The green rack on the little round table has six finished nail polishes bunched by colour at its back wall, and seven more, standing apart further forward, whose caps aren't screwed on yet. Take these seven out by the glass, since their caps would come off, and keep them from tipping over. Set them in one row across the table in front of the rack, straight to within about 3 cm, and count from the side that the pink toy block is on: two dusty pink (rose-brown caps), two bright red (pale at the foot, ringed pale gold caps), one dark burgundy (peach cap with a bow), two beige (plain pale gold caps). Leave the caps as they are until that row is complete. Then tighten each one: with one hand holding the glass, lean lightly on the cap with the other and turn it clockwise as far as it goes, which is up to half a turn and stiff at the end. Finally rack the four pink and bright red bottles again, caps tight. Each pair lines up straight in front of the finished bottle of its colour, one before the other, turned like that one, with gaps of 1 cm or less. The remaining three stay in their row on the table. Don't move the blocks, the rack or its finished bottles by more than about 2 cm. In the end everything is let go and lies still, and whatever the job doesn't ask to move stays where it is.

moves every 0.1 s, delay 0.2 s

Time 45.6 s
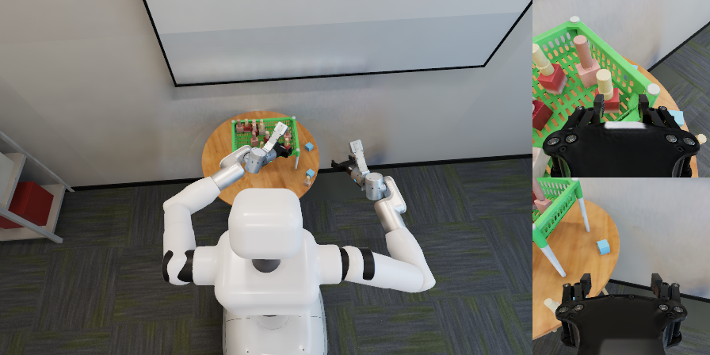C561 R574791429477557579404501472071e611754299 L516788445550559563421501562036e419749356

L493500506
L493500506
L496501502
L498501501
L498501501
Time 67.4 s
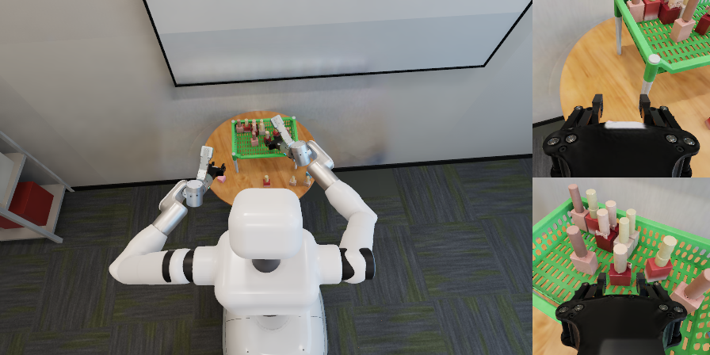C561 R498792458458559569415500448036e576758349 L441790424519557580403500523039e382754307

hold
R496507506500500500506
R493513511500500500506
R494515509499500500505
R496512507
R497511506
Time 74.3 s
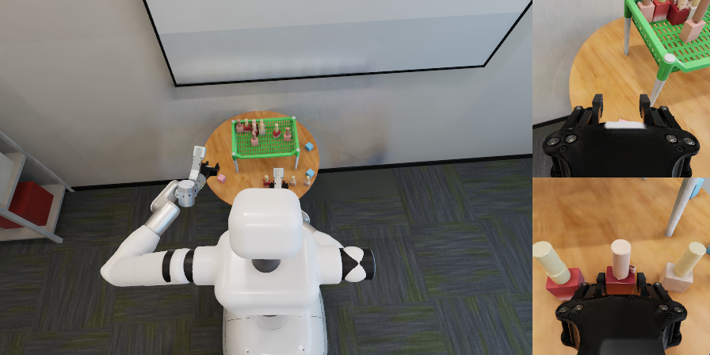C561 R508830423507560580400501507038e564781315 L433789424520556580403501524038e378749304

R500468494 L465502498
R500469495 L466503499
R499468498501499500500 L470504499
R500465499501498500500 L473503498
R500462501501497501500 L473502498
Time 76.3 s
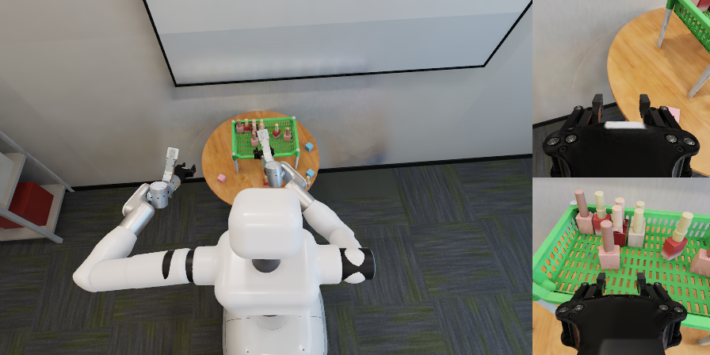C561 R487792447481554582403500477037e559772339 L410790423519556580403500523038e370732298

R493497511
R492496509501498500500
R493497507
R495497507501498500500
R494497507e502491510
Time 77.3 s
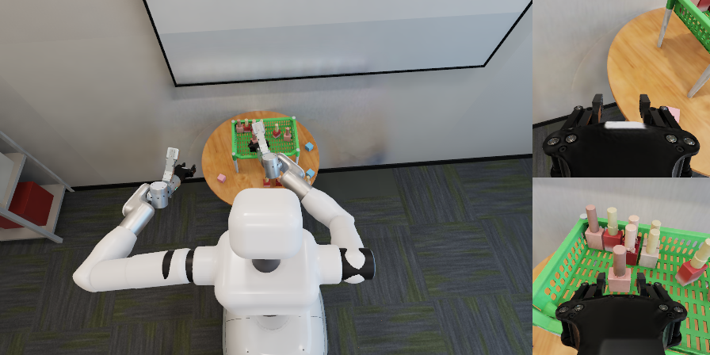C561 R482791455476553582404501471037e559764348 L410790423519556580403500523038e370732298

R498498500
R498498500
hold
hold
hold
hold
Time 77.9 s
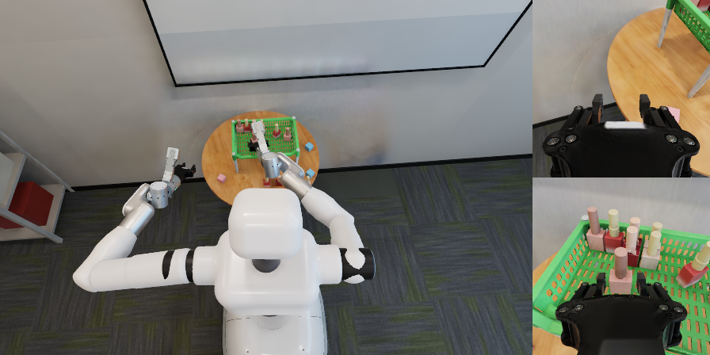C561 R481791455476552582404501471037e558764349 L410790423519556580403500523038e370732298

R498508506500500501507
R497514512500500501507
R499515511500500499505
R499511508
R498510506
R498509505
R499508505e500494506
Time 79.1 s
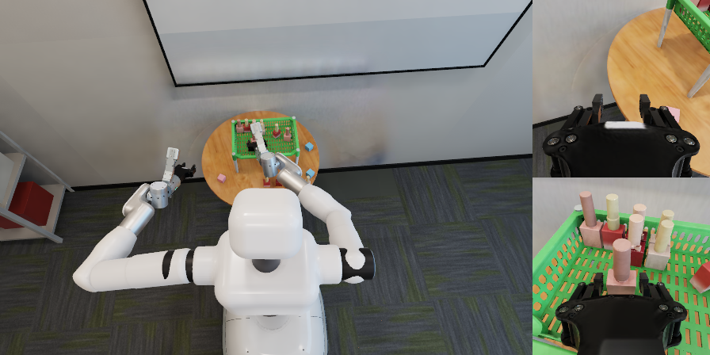C561 R479799462475552582404500471043e555761352 L410790423519556580403500523038e370732298

hold
hold
hold
R500500500500501500460
R500500500500501500460
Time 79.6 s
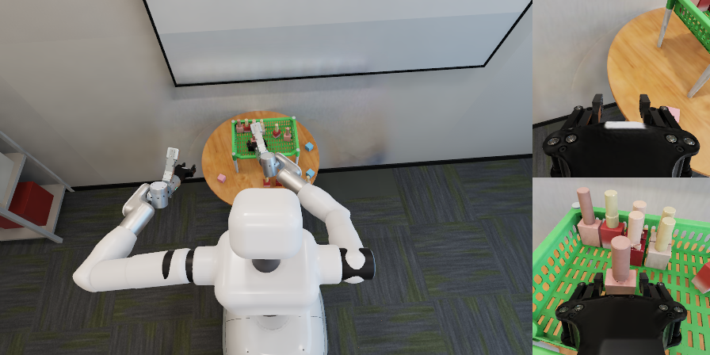C561 R479801462475552582404500471043e554761352 L410790423519556580403500523038e370732298

R500500500500500500468
R501501500500500500468
R501501500500500500468
hold
hold
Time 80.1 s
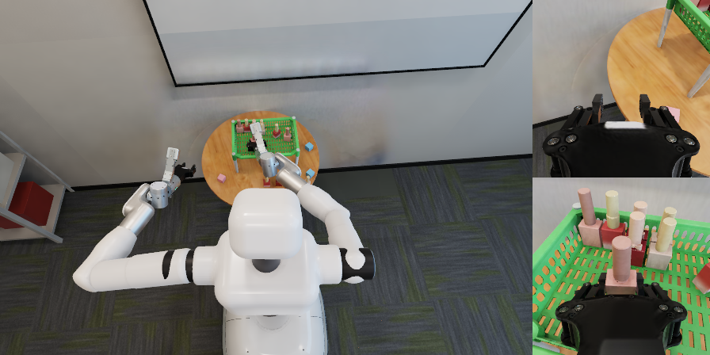C561 R479801462476552582404500471033e554761352 L410790423519556580403500523038e370732298

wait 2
R500486500
R500473500
R503463489
R507463477
R508481467
R507495464
R508503463
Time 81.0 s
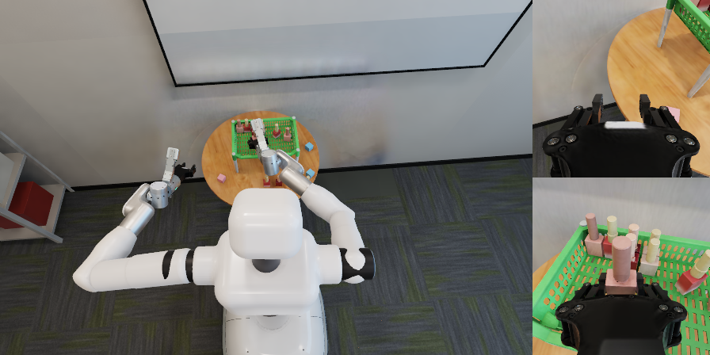C561 R481788456476552582404501472033e559762351 L410790423519556580403500523038e370732298

R497501465500497501490e515509486
R486501466500495501490
R481501468499494500490
R475501474499493500490
R469500480500492500490
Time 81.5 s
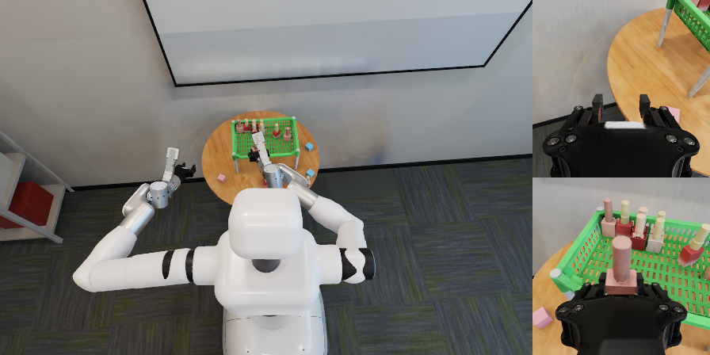C561 R481788439472552581405500468033e566767344 L410790423519556580403500523038e370732298

R465500481500491500490
R464499482500491500490
R465498483500491500490
R465498483500491500490
R466500483501492500490
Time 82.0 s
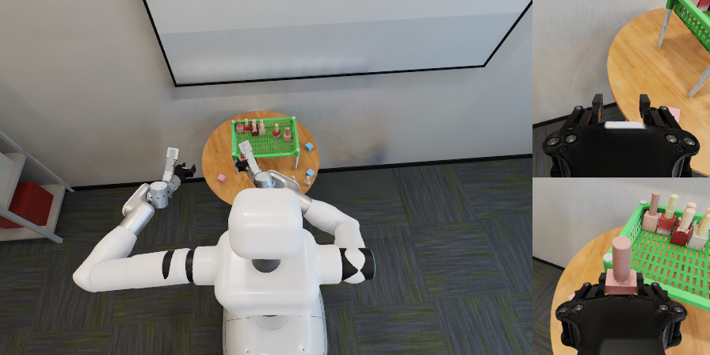C561 R465789429461552576411500455033e563768343 L410790423519556580403500523038e370732298

R466503483501492500490
R466505483500492500490
R473514487500493500490
R478524489500494500490
R482530490500496499490
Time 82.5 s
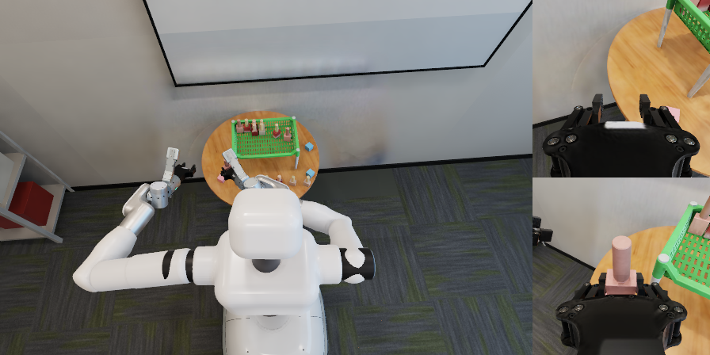C561 R449791420451552570418500442033e557767345 L410790423519556580403500523038e370732298

R488533493
R494537495e498500500
R499539497e499500500
R500538499
R500535500
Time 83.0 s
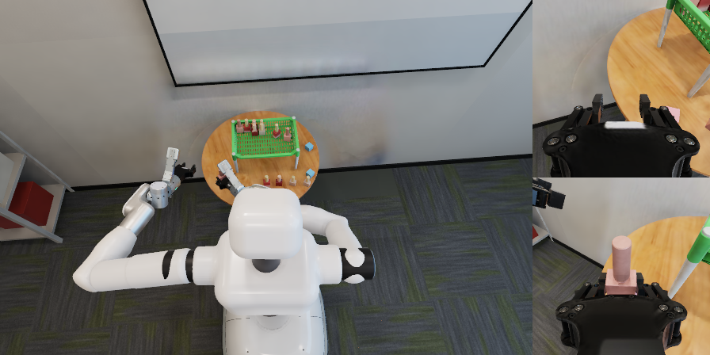C561 R443806417447551568421500439033e554768344 L410790423519556580403500523038e370732298

R500533498
R499524498
R499519498
R498517498
R499516498
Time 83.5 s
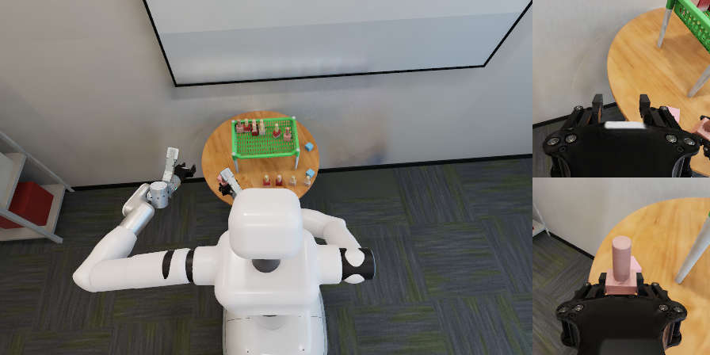C561 R443821418448552568421501439033e552769343 L410790423519556580403500523038e370732298

R499512498
R499509498
R498508498
R498508498
R498508498
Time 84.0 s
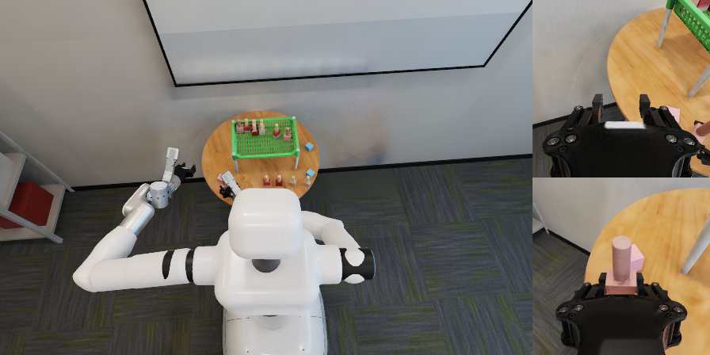C561 R443827418448552568421501439033e550770342 L410790423519556580403500523038e370732298

R499508498
R499506499e499497504
R498502499e500497504
hold
hold
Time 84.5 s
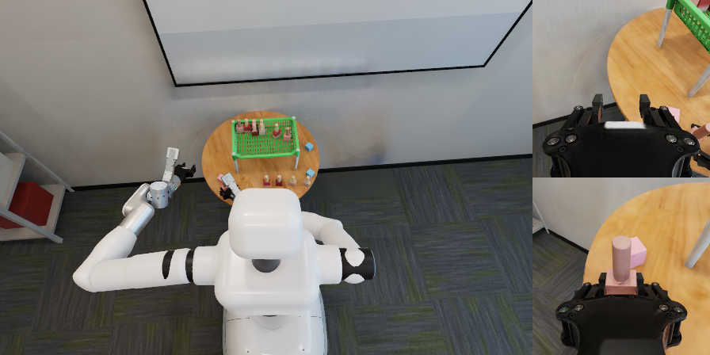C561 R443830417448552568421500439033e549770342 L410790423519556580403500523038e370732298

hold
R500501499500499500514
R500501499500499500508
R503487497500500500506
R505472494
R504455494500501501500
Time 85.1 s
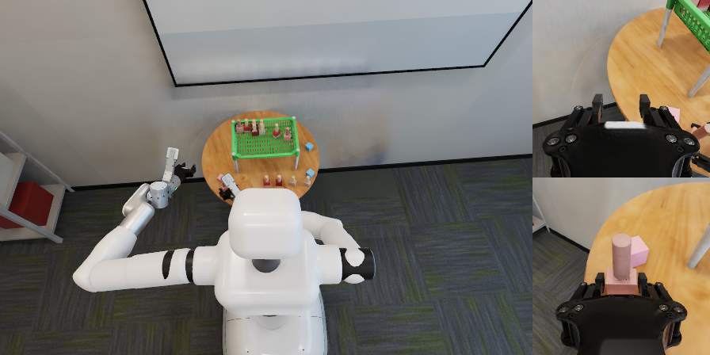C561 R443830416448552567421501438040e550770342 L410790423519556580403500523038e370732298

R504447495499503500500
R501440499499505500500
R499438501499507501500
R505440507498509501500
R512443510498511500500
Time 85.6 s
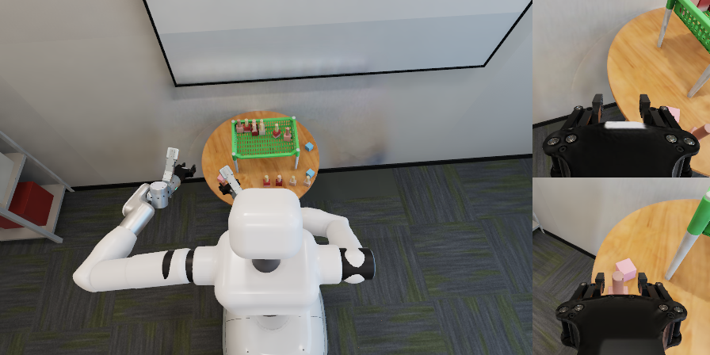C561 R446809414454555569417502444040e555768344 L410790423519556580403500523038e370732298

R521460517498510500500
R524477518498508501500
R530487521498509500500
R519491513499506500500e507494507
R519494513499505500500e509493507
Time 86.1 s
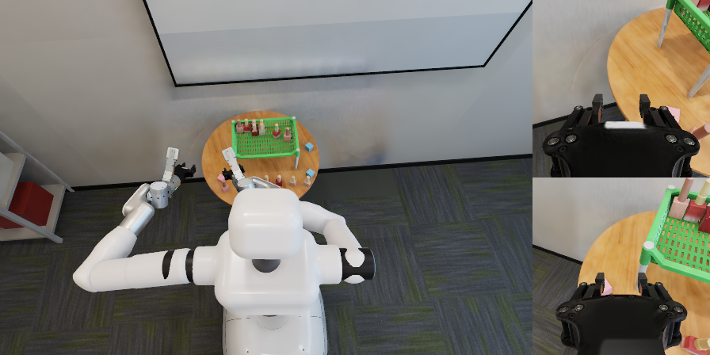C561 R454790420466559573410501457040e552767345 L410790423519556580403500523038e370732298

R526496517499506499500
R532497522498508500500
R521497514499505500500
R522498515499505500500
R527498517498506500500
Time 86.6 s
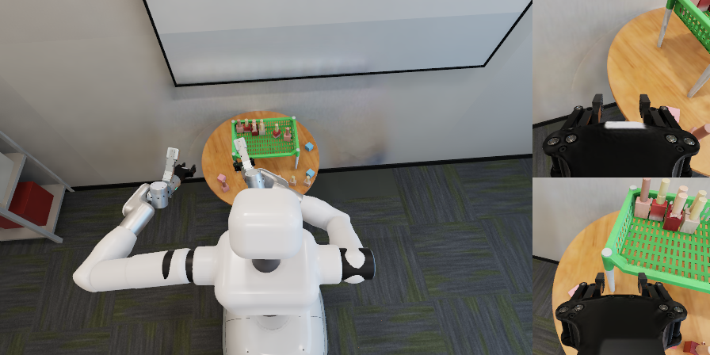C561 R468788429476562575405501469040e556765348 L410790423519556580403500523038e370732298

R534497522498509500500
R522497515499506500500
R521498514498505500500
R527498517498506500500
R534497522498508500500
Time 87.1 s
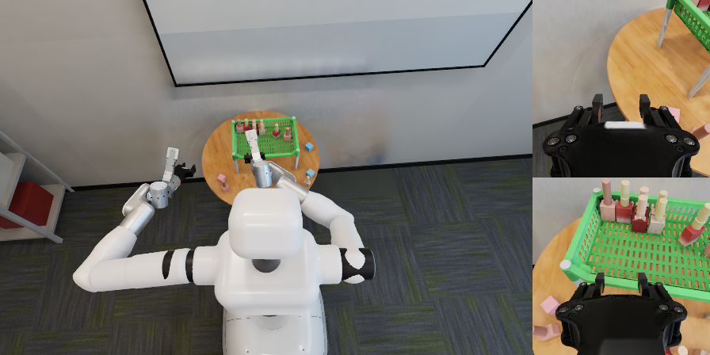C561 R479788436484565575402501479040e559764348 L410790423519556580403500523038e370732298

R522498514499506500500
R522497515499506500500
R527498518498507500500
R534496522498508500500
R522497514499505500500
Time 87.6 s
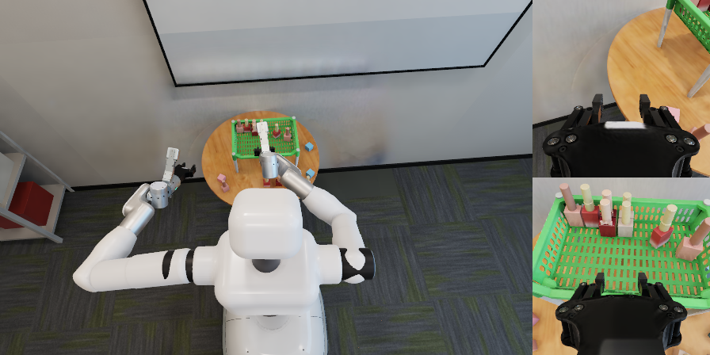C561 R492788444493567574401501489040e561762350 L410790423519556580403500523038e370732298

R522497514499506500500
R526498517498507501500
R528497519498507501500
R522497515498505500500
R517497511499504500500
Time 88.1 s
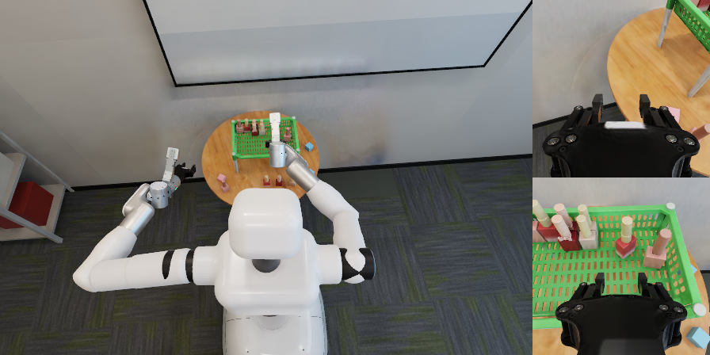C561 R505787452501570571400501501040e562760352 L410790423519556580403500523038e370732298

R515497510499504501500
R514498509499503501500
R512498508500503500500
R509498506
R508498505500502501500e505494504
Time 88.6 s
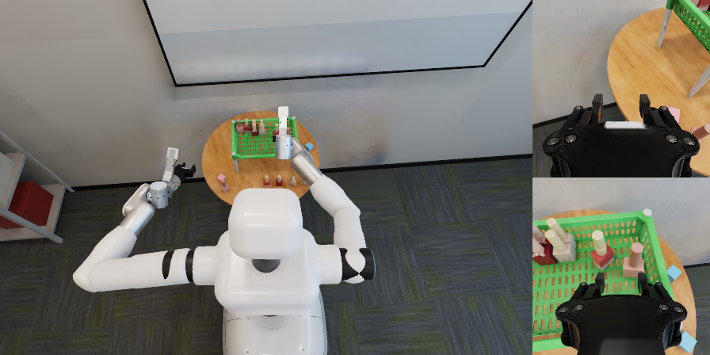C561 R513787457506572569400501507040e563757354 L410790423519556580403500523038e370732298

R508498505e505494504
R508498506500502500500
R507499505
R504498503
R502498502
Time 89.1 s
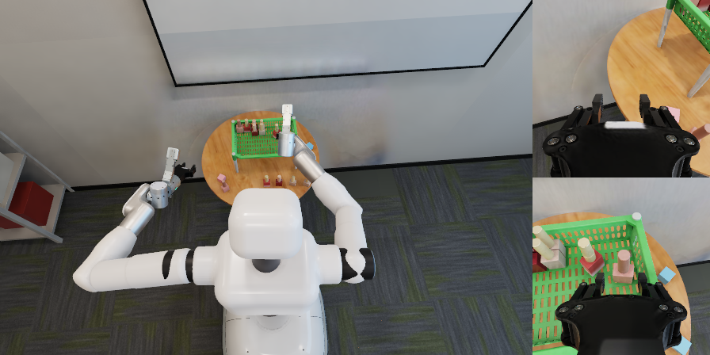C561 R516787460507572569401501510040e564756355 L410790423519556580403500523038e370732298

R501499501
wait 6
R500507507
R501513513
R503514512
R501512508
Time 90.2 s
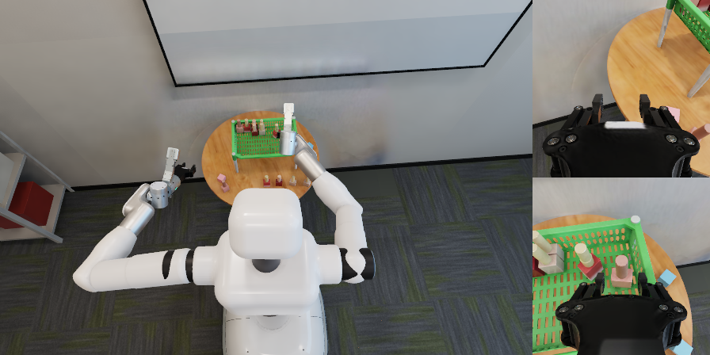C561 R517788462507572569401499510040e564755356 L410790423519556580403500523038e370732298

R500511506
R500510505
R500508504
R500506504
R500506504
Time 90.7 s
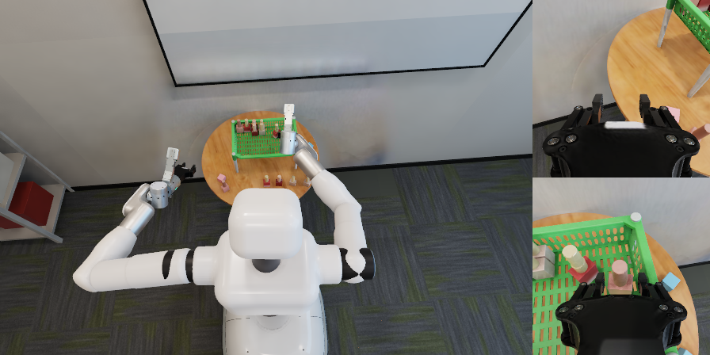C561 R518793466507572569401500511040e563754357 L410790423519556580403500523038e370732298

R500507504
R500507503
R499504502
R499501501
hold
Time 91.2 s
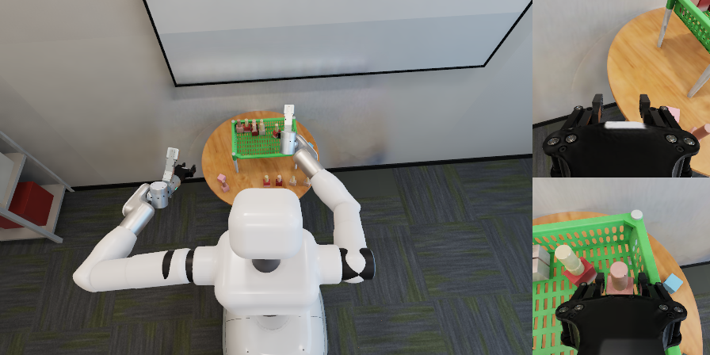C561 R518797468507572569401500511040e562753357 L410790423519556580403500523038e370732298

hold
R500500500500500499460
R500500500500500499460
R500500500500500499469
R500500500500500500469
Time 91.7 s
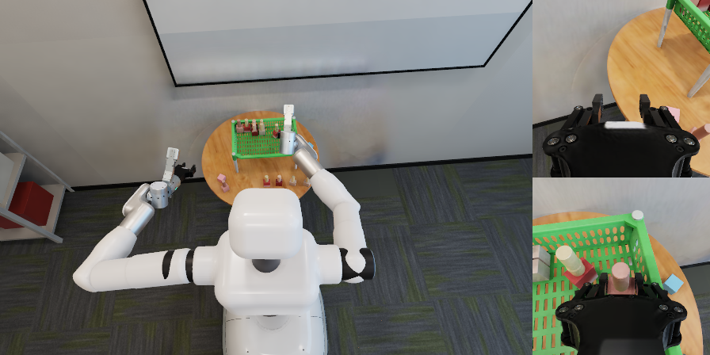C561 R518797468507572569401500511032e562753358 L410790423519556580403500523038e370732298

R500500500500500500469
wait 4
R500486499
R500471499
R487463493501496501490
R476466484501493501490
R470481478500492501490
R470495477500492501490
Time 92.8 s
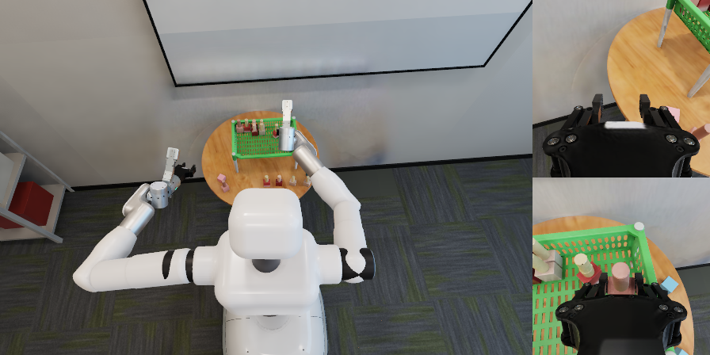C561 R515787465506572569400501507032e562752358 L410790423519556580403500523038e370732298

R469502476500492500490
R479503484500494500490
R479502483499494501490
R476501479499493500490
R469501476500492500490
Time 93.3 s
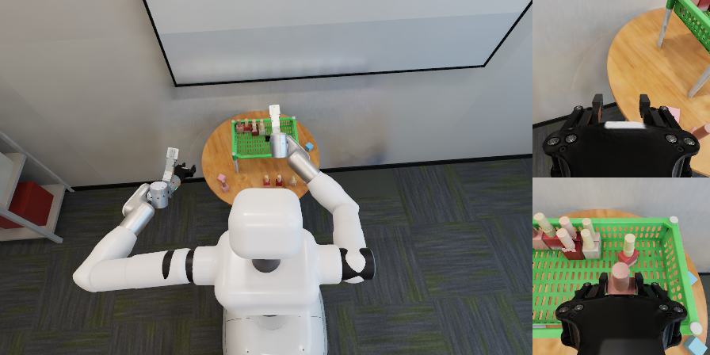C561 R502783456497572569400501495032e561755356 L410790423519556580403500523038e370732298

R478502484500495501490e502500500
R479502483499494501490e503499501
R478499481500493499490
R470498477501492500490
R479501483500494500490
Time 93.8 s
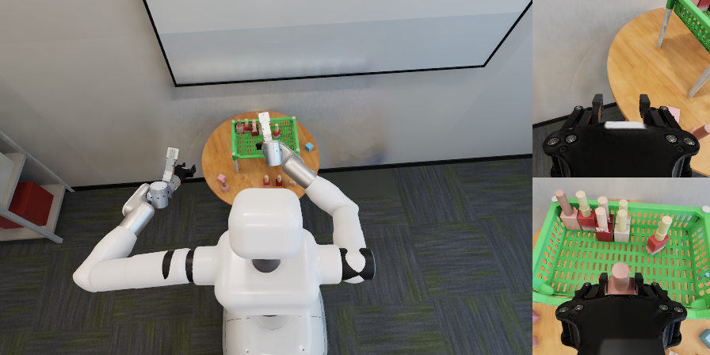C561 R491784446489573568401501484032e561756355 L410790423519556580403500523038e370732298

R480502483500494500490
R475501480500493500490
R469502475499491500490e497498502
R480501483499495500490e501495504
R482500486501495500490
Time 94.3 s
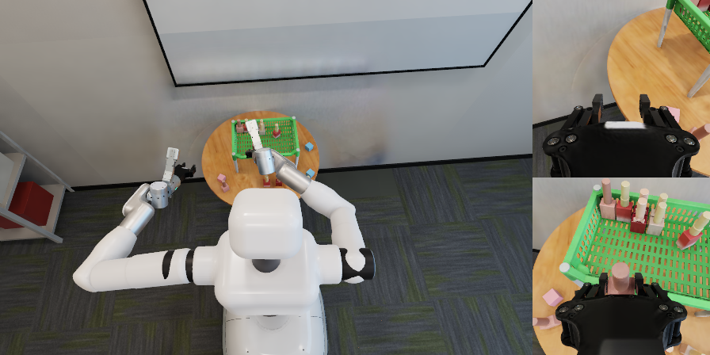C561 R479784436481573566404501472032e559758354 L410790423519556580403500523038e370732298

R476501482501493500490
R470503476500492500490
R479503483500494501490
R484513486500495501490e501498502
R484523486500496500490e501499501
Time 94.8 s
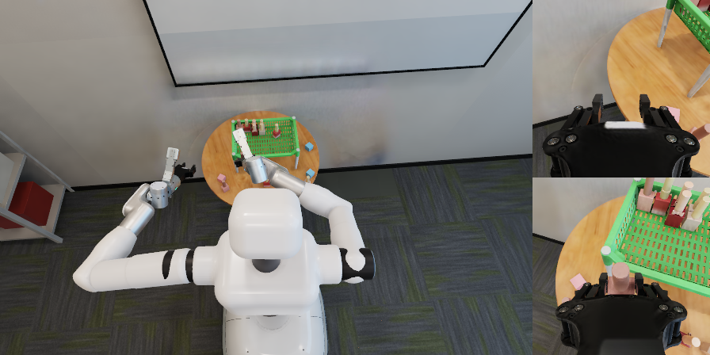C561 R467784427474572564408501461032e557757355 L410790423519556580403500523038e370732298

R482528484500495499490
R488532490499496499490
R495538494
R500539497
R500527497
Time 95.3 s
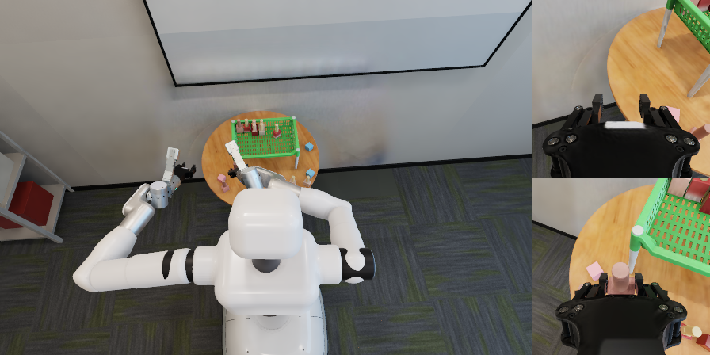C561 R460796421469572562411501455032e557758354 L410790423519556580403500523038e370732298

R501527498
R500531499
R501536497
R501527497
R500521498
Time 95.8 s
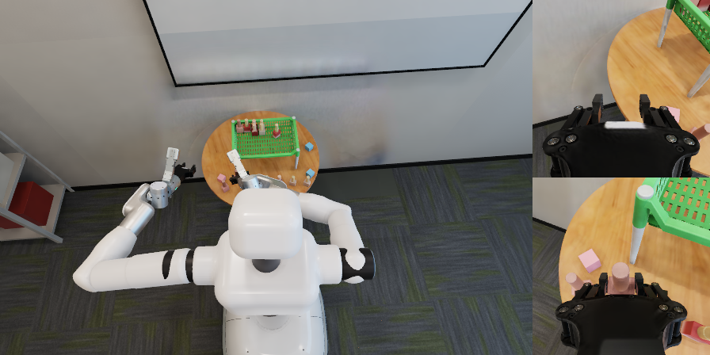C561 R460811421469572562411501455032e556761352 L410790423519556580403500523038e370732298

R499519498
R500517498
R500514498
R499511498
R499510498e500498502
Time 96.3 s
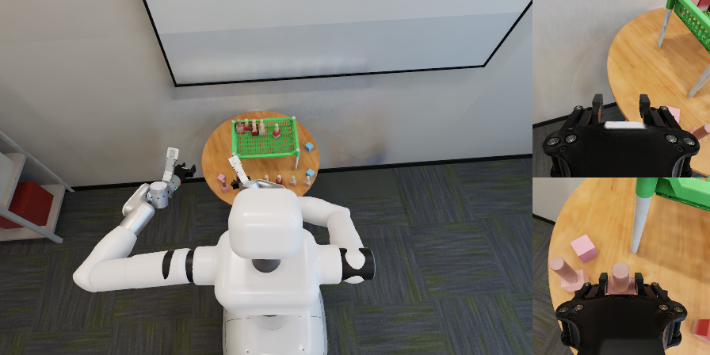C561 R460821421469573562411501455032e556762351 L410790423519556580403500523038e370732298

R499509498e500498502
R500507500
R500507501
R499506500
R499503499
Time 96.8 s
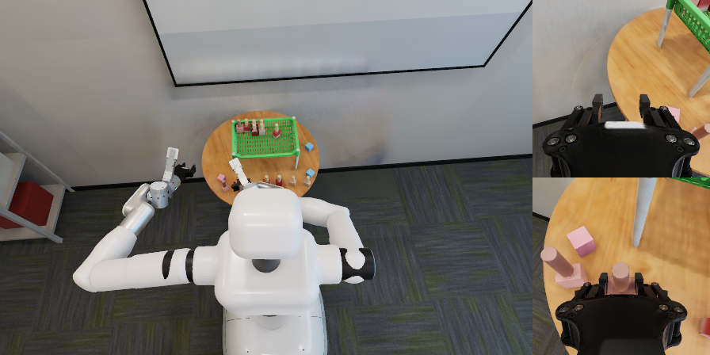C561 R460825421469573561411501455032e555762351 L410790423519556580403500523038e370732298

R499501498
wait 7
R500500500500500500514
R500500500500500500510
R502486496500500500508
R504472493
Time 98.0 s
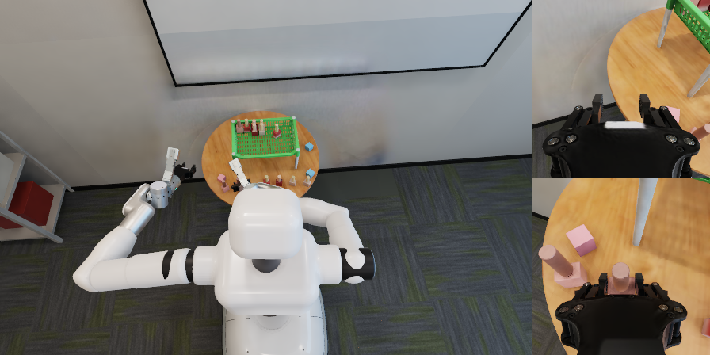C561 R460826421469573561411501455033e555762350 L410790423519556580403500523038e370732298

R503456494501499501500
R503447497502498502500
R504440504503497503500
R506440509504496502500
R514456520504496502500
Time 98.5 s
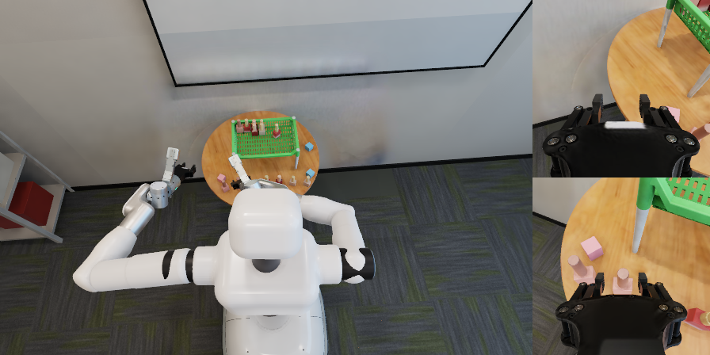C561 R461809416468573561412500453041e561760352 L410790423519556580403500523038e370732298

R521473526504496502500
R528483529503497501500
R518487519
R519491521502499500500
R522495524502497501500
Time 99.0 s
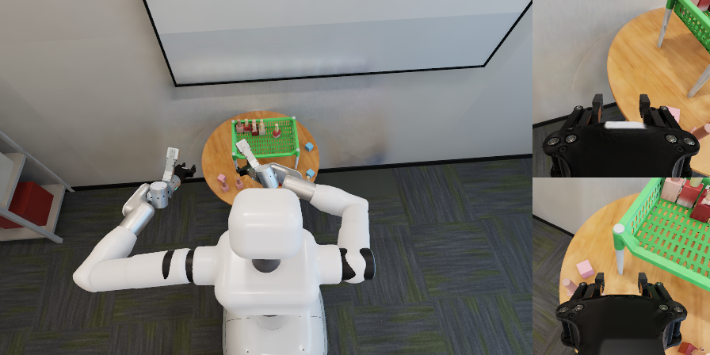C561 R469794425461569561416500446041e571753355 L410790423519556580403500523038e370732298

R531496531503499500500
R522497522
R520497521502499500500
R522497524502497501500
R531497531502498501500
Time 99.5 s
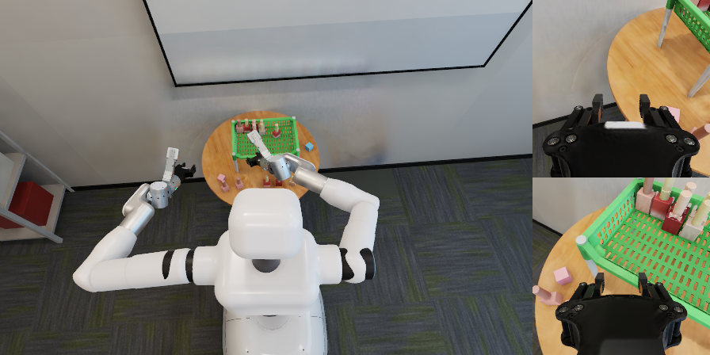C561 R478792435457566561418500443041e578748356 L410790423519556580403500523038e370732298

R522497522
R522497522502499500500
R522497524502497501500
R531497530502499500500
R522496522
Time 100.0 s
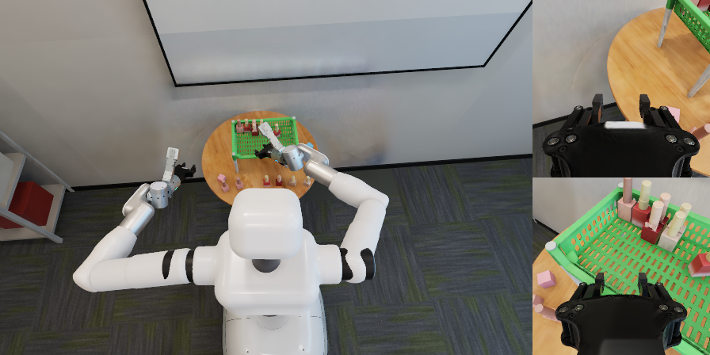C561 R488791446452564560422499438041e583743356 L410790423519556580403500523038e370732298

R521496521502499500500
R522496524502497501500
R529497527502499500500
R521496522502499500500
R516497517
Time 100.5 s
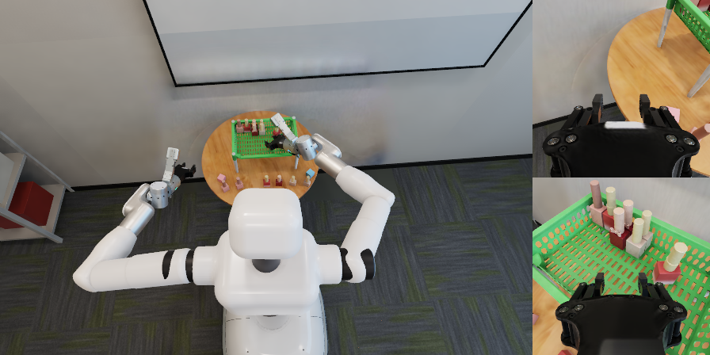C561 R497791455449562559424500435041e586739357 L410790423519556580403500523038e370732298

R514497515501499501500e498499502
R511497513
R510497511
R507497508
R506496508501499500500
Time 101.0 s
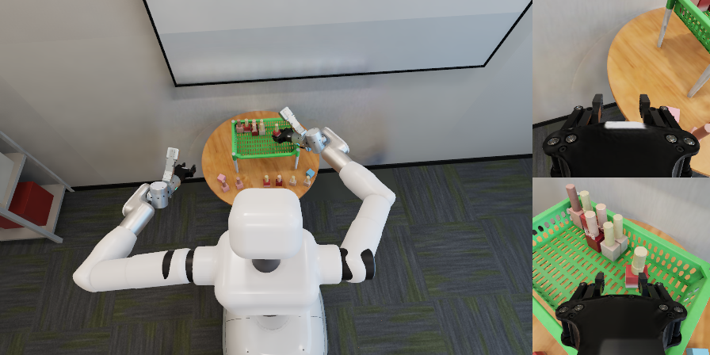C561 R506791464447560559426500433041e585737358 L410790423519556580403500523038e370732298

R505497508
R506497508
R505497507
R504497506
R502497503
